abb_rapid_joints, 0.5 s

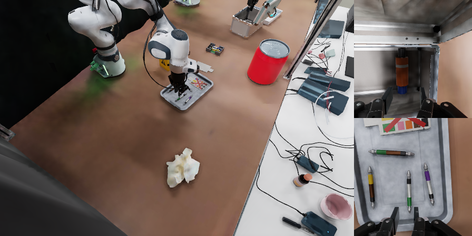R joints -31 14 30 -141 -15 151 -62, 476 -516 68, -1 0 -100, 96 -28 -1, 27. L joints -1 15 -14 -119 -13 133 7, 560 346 171, -5 -22 -97, -21 -95 23, 45. Camera 841 -1129 868, -29 48 -83, 86 52 0
T_ROB_R: MoveAbsJ [-31.0,13.6,29.7,-141.0,-15.3,151.4,-61.5], vmax, fine, tool0;
T_ROB_R: g_MoveTo 26.5;
T_ROB_L: MoveAbsJ [-1.3,14.8,-14.2,-118.5,-13.3,132.7,7.2], vmax, fine, tool0;
T_ROB_L: g_MoveTo 45.3;

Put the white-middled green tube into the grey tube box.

T_ROB_R: MoveAbsJ [-25.7,20.7,25.5,-138.6,-22.6,155.6,-53.9], vmax, fine, tool0;
T_ROB_R: g_MoveTo 24.1;
T_ROB_L: g_MoveTo 45.7;
